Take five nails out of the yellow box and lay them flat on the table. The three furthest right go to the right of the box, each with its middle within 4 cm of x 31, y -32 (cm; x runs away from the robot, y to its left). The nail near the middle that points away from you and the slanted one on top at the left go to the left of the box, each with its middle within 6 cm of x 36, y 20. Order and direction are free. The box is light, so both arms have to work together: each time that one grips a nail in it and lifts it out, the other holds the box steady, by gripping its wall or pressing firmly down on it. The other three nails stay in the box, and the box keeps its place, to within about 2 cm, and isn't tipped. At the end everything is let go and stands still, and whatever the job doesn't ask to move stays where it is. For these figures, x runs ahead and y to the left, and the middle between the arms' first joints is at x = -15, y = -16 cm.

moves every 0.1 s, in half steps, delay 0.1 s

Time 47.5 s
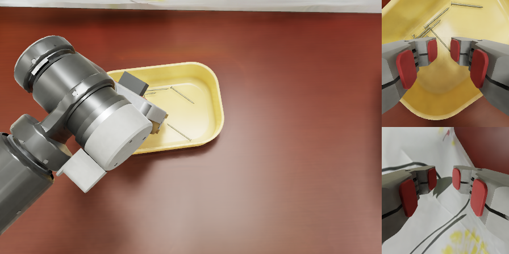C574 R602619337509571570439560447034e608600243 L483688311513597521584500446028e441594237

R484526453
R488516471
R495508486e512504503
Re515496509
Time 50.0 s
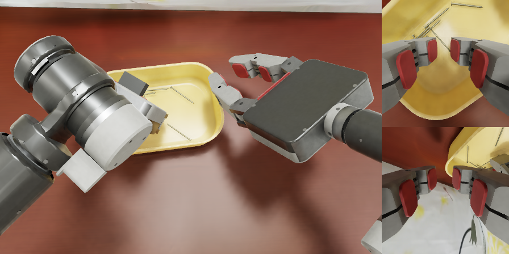C574 R521666323456572554423501437034e598622225 L483688311513597521584500446028e441594237

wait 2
R494508504
R491516509
R487522515e520492523
R481528519e524486530
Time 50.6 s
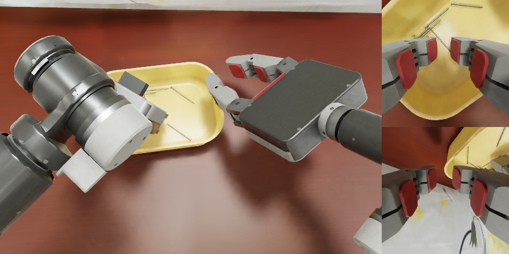C574 R519669324456572554423500436034e598621225 L483688311513597521584500446028e441594237

R486530523
R484530521
R487524515
R491516511e518482525
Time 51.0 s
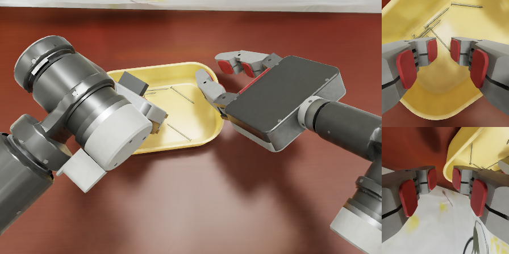C574 R516675328456572554423501436034e600618230 L483688311513597521584500446028e441594237

R494506506e520488523
R506502506
hold
hold
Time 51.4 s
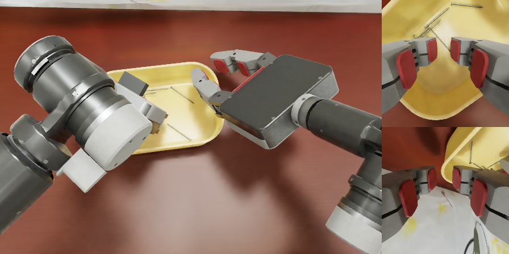C574 R514676329456572554423500436034e602616233 L483688311513597521584500446028e441594237

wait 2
R502504502500498500486
R504510504500498500486
R504506504
Re509498507
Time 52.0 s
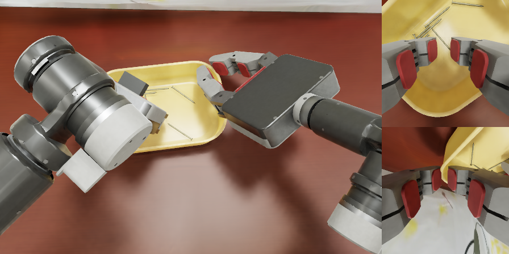C574 R515677330456572554423500436020e603616233 L483688311513597521584500446028e441594237

Re508498505
hold
hold
hold
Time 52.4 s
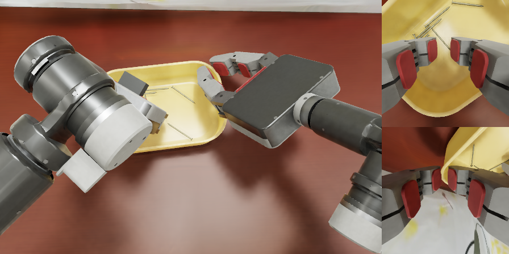C574 R515678330456572553423500436020e604616233 L483688311513597521584500446028e441594237

R500502500500500500487
R500502500500500500487
hold
R500500500500500500505
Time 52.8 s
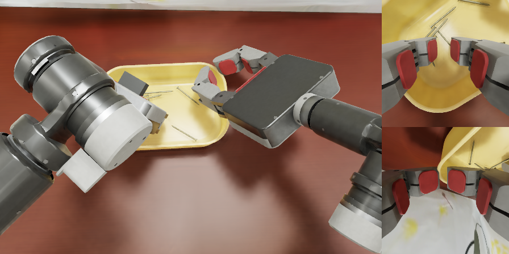C574 R515678330456572553423500436003e604616233 L483688311513597521584500446028e441594237

hold
R500500500500500500506
hold
R500500500500500500505
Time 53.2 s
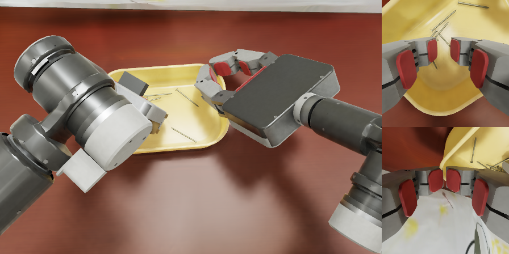C574 R515677330456572554423500436004e604616234 L483688311513597521584500446028e441594237

R500500500500500500505
hold
R500500500500500500506
hold
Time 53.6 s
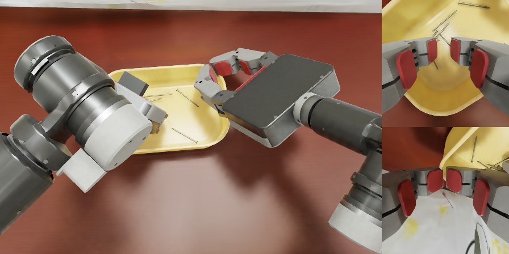C574 R515677330456572554423500436003e604616234 L483688311513597521584500446028e441594237

R500500500500500500505
R500500500500500500506
R500500500500500500505
hold
R500500500500500500505
R500500500500500500505
hold
R500500500500500500506
R500500500500500500506
hold
R500500500500500500506
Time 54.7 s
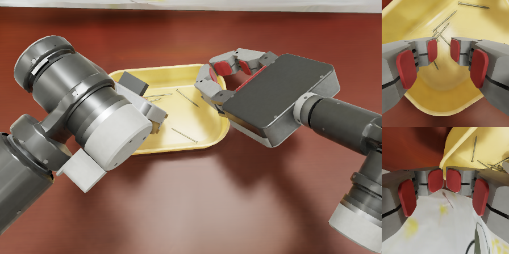C574 R515677330456572554423500436003e604616234 L483688311513597521584500446028e441594237

R500500500500500500505
R500500500500500500506
R500500500500500500506
hold
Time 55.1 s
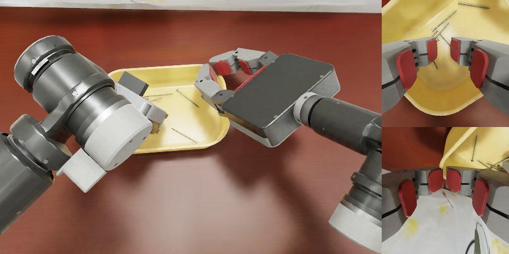C574 R515677330455572554423500436004e604616234 L483688311513597521584500446028e441594237

R500500500500500500506
hold
R500500500500500500506
R500500500500500500505
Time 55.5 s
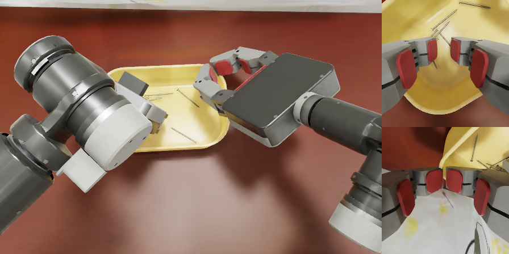C574 R515677330455571554423500436001e604616234 L483688311513597521584500446028e441594237

R500500500500500500506
R500500500500500500505
hold
R500500500500500500506
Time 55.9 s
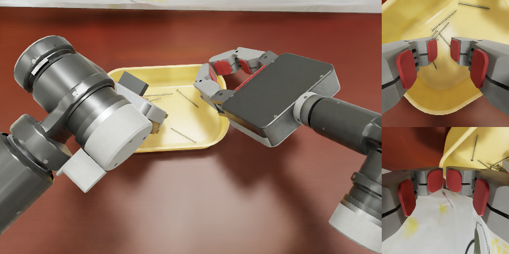C574 R515677330455571554423500436003e604616234 L483688311513597521584500446028e441594237

hold
R500500500500500500506
R500500500500500500506
R500500500500500500505
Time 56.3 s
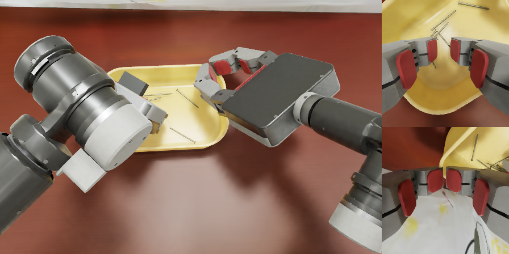C574 R515677330455571554423500436004e604616234 L483688311513597521584500446028e441594237

R500500500500500500505
R500500498500500500508
R500500500500500500506
hold
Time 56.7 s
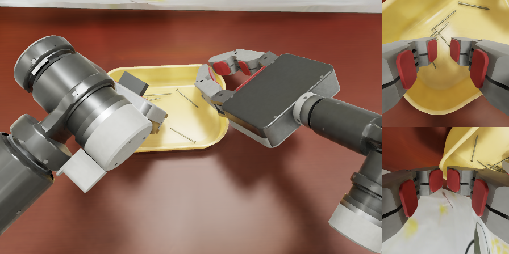C574 R515677330455571554423500436010e604616234 L483688311513597521584500446028e441594237

hold
hold
hold
hold
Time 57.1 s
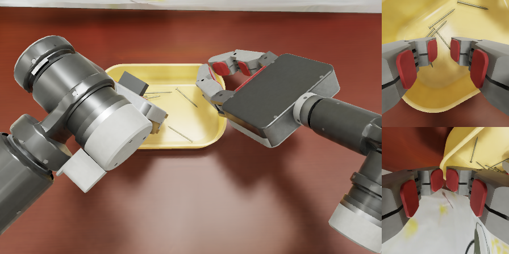C574 R515677330455571554423500436010e604615234 L483688311513597521584500446028e441594237

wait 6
R496500502
R494502504500496500500
R492502505
R494500504500496500500
R492500505500494500500e511484515
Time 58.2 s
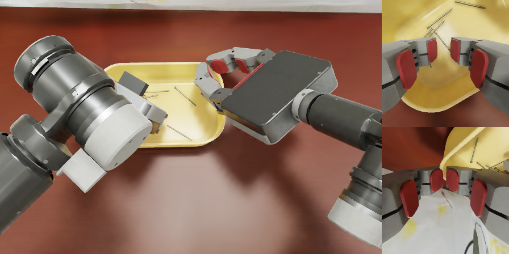C574 R514677331454571553425501434009e604614235 L483688311513597521584500446028e441594237

R494502506e509482515
R497502508500496500500
R494502506500494500500
R496502506
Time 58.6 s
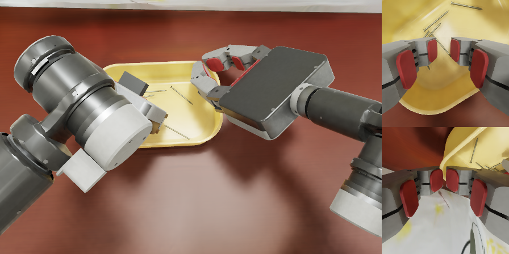C574 R512677332452571551428500431009e604610237 L483688311513597521584500446028e441594237

R494500504500496500500
R496502502
hold
hold
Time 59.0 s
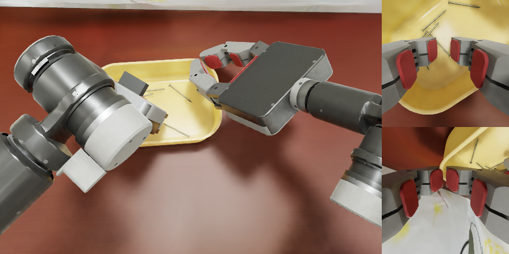C574 R511678333451571550429500429009e604608238 L483688311513597521584500446028e441594237

hold
L500490500500500500540
L500480500500500500540
L500460500500500500540
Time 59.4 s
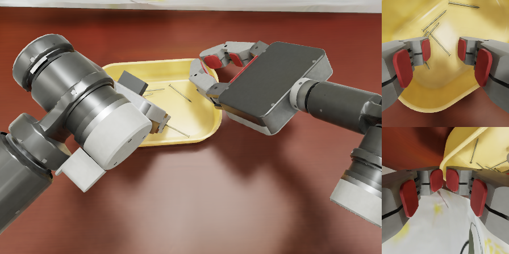C574 R511678333451571550429500429009e604608238 L483686311513597520584500446061e441593238

L500444500500500500539
L506450502502494500519
L508460501502488500500
L510472499504482498500
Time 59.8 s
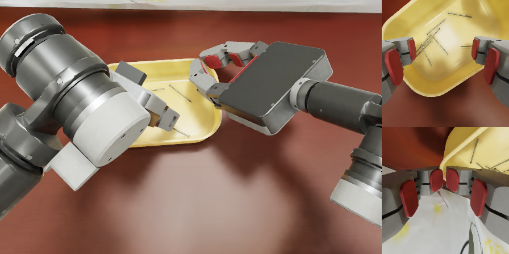C574 R511678333451571550429500429009e604608238 L483676311512597521586500449105e441590238

L508480501506474498500
L510486497504474498500
L510486497504474498500
L510488497504478498500
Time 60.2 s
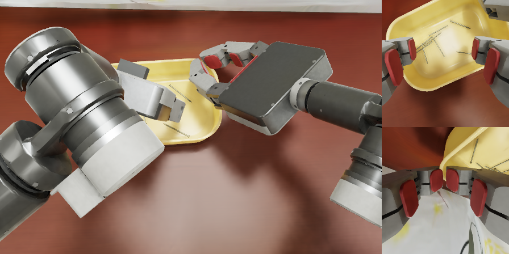C574 R511678333451571550429500429009e604608238 L485671311509596527594500466105e441592238

L510490497504480500500
L508494499504486500500
L506496500502494498500
hold
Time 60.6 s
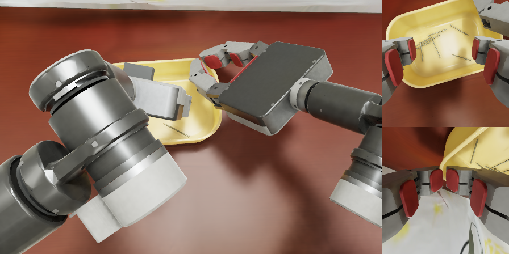C574 R511678333451571550429500429009e604608238 L487669311507595531598500478105e443594237

hold
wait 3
R500500498500496500500
R500500498
R500498500500496500500
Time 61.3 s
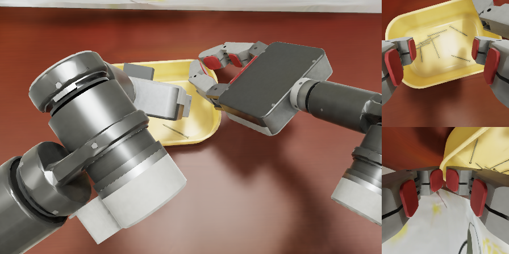C574 R510678333450571549430500428009e604608238 L487669311507595531598500479105e443594237

R498500498500494500500
R500500498500494500500
R500500498500494500500
R498500500500494500500
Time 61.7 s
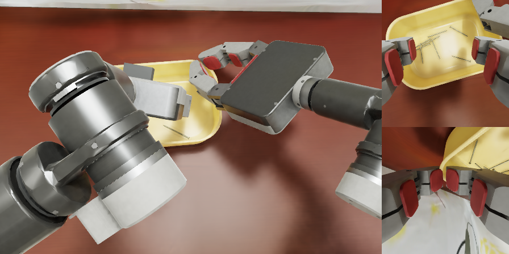C574 R510678332448571547433500426009e605607239 L487669311507595531598500479105e443594237

R500500500500494500500
R500498498502494500500
R500498498502494500500
R500500498500494500500
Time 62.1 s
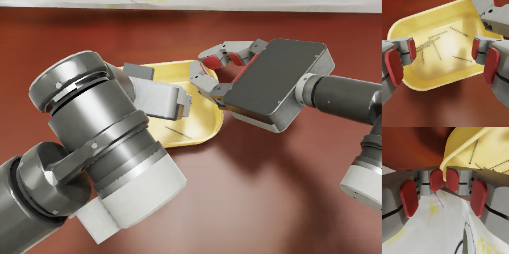C574 R510678332447571546435500424009e605606239 L487669311507595531598500479105e443594237

hold
hold
hold
hold
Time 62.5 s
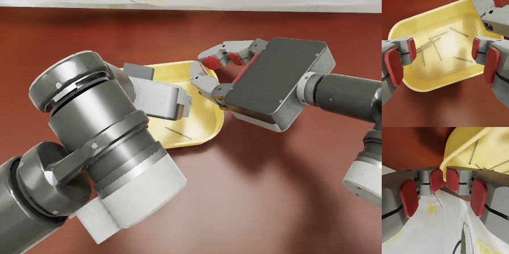C574 R510678332446571545436501423009e605606240 L487669311507595531598500479105e443594237

L498502498498502502460
L496504496498506502460
L496502498498508500461
L494504498498508500463
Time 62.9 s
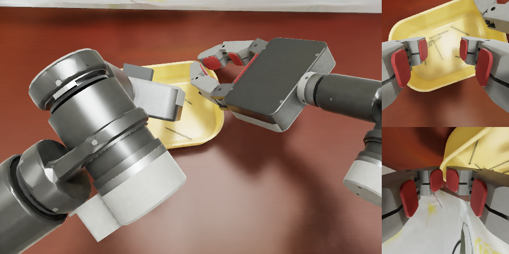C574 R510678332446571545437501422009e606606240 L487670310507595529597501476047e443593237

L494504498498508500500
L494504496498508502500
L494502496498508502500
L494504496498508500500
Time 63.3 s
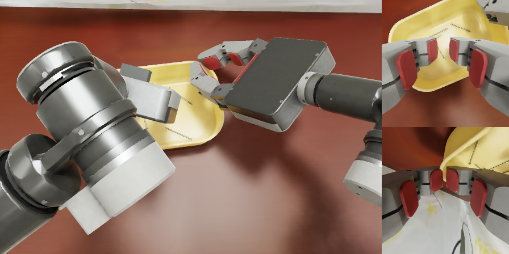C574 R510678332446571545437501422009e606606240 L485671310508596527595501470027e442593238

L494504498498508500500
L494504498498508500500
L494502496498508500500
L492502497498508502500
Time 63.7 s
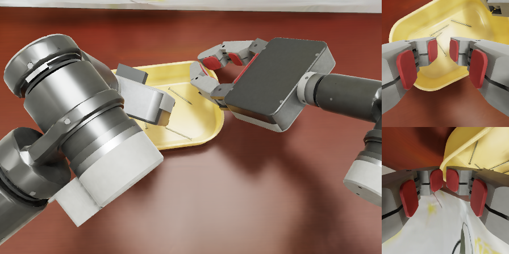C574 R510678332446571545437501422009e606606240 L484671309509596526594501465027e441593238

L494502498498508502500
L496504498498508500500
L496504498498508500500
L494504498498508500500
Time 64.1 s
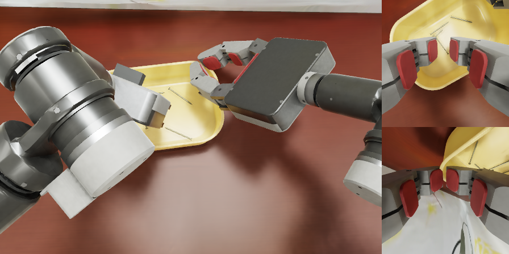C574 R510678332446571545437501422009e606606240 L483672309510597523591501458027e440592238

L494504498498508500500
L496504498496508502500e512498499
L496504498498508502500e514498499
L500504496498508500500
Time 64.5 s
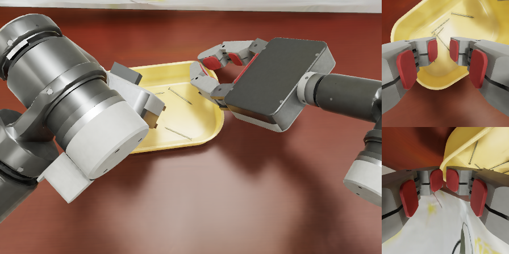C574 R510678332446571545437501422009e606606240 L482673309510597521588501453027e440591238

L496524498
L498542498
L500550498
L498552498
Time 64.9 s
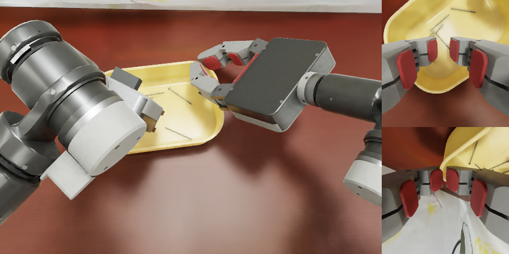C574 R510678332446571545437501422009e606606240 L481677308511597520587500451027e440593238

L500540498
L500528496
L500514498
L500504500
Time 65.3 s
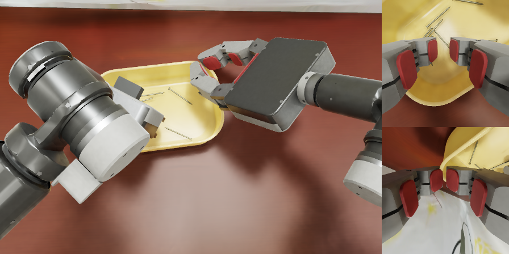C574 R510678332446571545437501422009e606606240 L481686308511597520587500451027e440597237

hold
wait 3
L500502500
L500504500
L500506500
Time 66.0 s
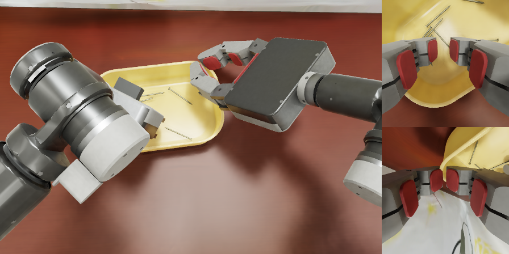C574 R510678332446571545437501422009e606606240 L481687308511597520587500451027e440598237

L500504500
L500504498
L500504500
L500506500
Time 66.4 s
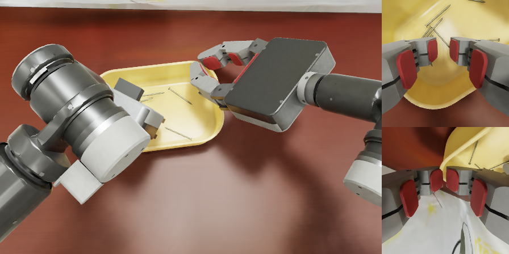C574 R510678332446571545437501422009e606606240 L481688308511597520587500451027e440598236

L500504500
hold
hold
hold
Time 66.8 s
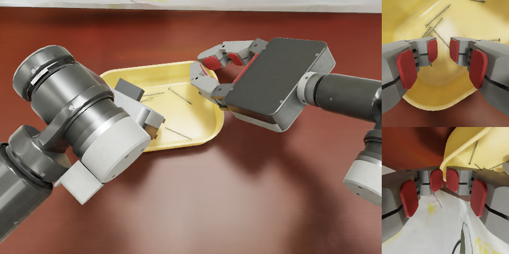C574 R510678332446571545437501422009e606606240 L481688308511597520587500451027e440598236

hold
L500502500
L500504500
L500504500
L500504500
L500504500
L500504500
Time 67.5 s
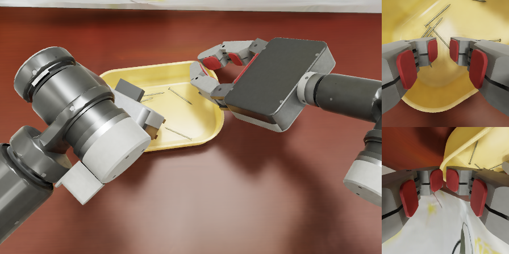C574 R510678332446571545437501422009e606606240 L481689308511597520587500451027e440599236

hold
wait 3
L500502498
L500502496
L500502496
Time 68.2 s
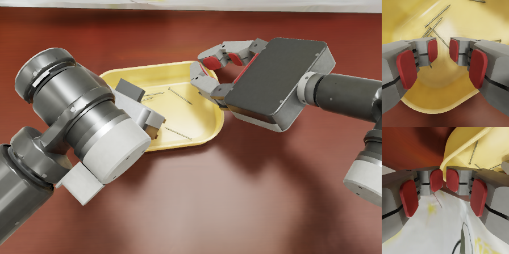C574 R510678332446571545437501422009e606606240 L481689308511597520587500450027e440599236

L500502496
hold
hold
hold
